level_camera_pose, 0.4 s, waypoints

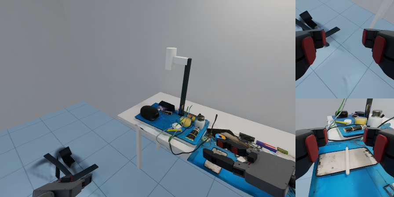R 344 543 535, -58 25 77, 80 1 60, 106. L -417 856 577, -1 67 74, 100 1 0, 106. Base. Camera 614, 1 45 90, 100 -2 0
R586636384442525577580501560106 L396714394499567574600501500106 B500500500

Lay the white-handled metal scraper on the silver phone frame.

R594627374442525577580501560106 L396714394499567575600500500106
